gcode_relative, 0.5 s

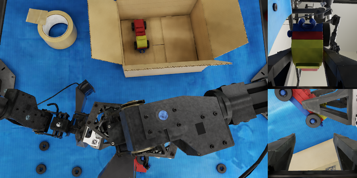R -123 7 236, 0 3 -100, 33 94 3, 49. L -149 17 148, -21 -98 -7, 0 -7 100, 31. Camera -135 11 681, 21 -2 -98, 1 -100 2

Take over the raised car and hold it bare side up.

T1 G91 G1 X-44.5 Y-7.1 Z-3.1 A-1.6 B-2.7 C35.3 S50.3
T2 G91 G1 X-3.7 Y-3.0 Z5.7 A32.7 B16.4 C8.8 S19.7
